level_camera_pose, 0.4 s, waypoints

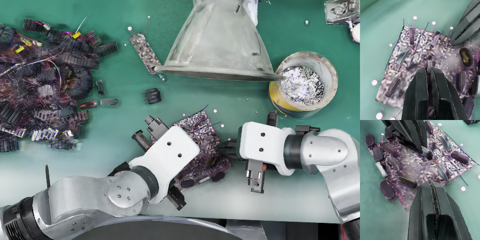R 66 699 97, -82 56 12, 14 -2 99, 0. L 11 693 95, 52 70 48, 68 0 -73, 4. Camera 711, 0 98 20, 100 0 0
R516675274418556512514498599000 L503673274552570548568500427004

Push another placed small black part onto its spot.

R517675274419557511514500599000 L503673275552570549568501427000
